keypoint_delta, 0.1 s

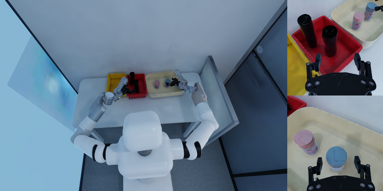R 227 1119 812, -53 54 65, 77 0 64, 70. L -126 1027 682, 51 50 70, 81 -1 -59, 69. Camera 1220, -1 86 51, 100 2 0

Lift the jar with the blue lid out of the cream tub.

R489516510496500496502501503 L500500500503500497496500503
